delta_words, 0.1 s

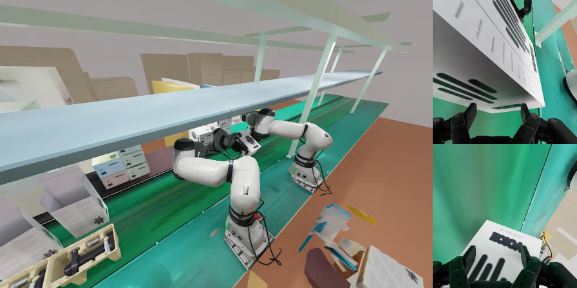R 368 704 1113, -12 58 -81, 55 -64 -54, 71. L 255 701 1001, 73 66 16, 60 -52 -60, 71. Camera 790, 0 53 85, 100 -1 0

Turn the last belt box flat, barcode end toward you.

R left 15 up 9 near 41 tipnear 5 tipright 3 close 1 L right 9 up 10 near 20 tipnear 3 cw 1 tipright 5 close 1
